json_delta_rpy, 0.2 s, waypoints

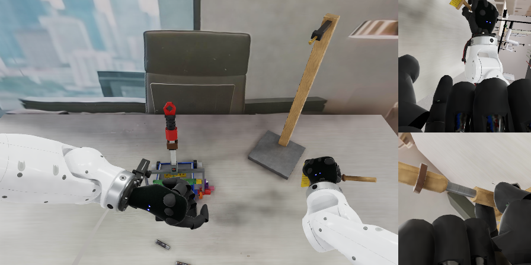R 488 -378 83, 34 -29 -89, -86 29 -42, 10, tips -11 -139 187, -4 -152 186, -19 -117 104, -8 -115 99, 5 -116 88. L 350 -16 186, 37 -58 -73, -48 -79 38, 30, tips -20 136 200, -15 169 193, -13 122 113, 1 121 103, 13 122 90. Camera 90 -16 695, 69 -1 -73, -2 -100 0

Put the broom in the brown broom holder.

{"right": {"position": {"x": -6.2, "y": 14.9, "z": -0.1}, "rotation": {"roll": -4.9, "pitch": 1.1, "yaw": 2.9}, "grip": 0.00, "thumb": {"thumb_x": -0.1, "thumb_y": 0.0, "thumb_z": 0.0}, "index": {"index_x": -0.1, "index_y": -0.2, "index_z": 0.2}, "ring": {"ring_x": -0.1, "ring_y": -0.1, "ring_z": -0.1}}, "left": {"position": {"x": -8.6, "y": -30.9, "z": -16.6}, "rotation": {"roll": -1.0, "pitch": -0.5, "yaw": -1.0}, "grip": 0.31, "thumb": {"thumb_x": -0.3, "thumb_y": -0.5, "thumb_z": 0.2}, "index": {"index_x": 0.3, "index_y": -0.4, "index_z": -0.2}}}
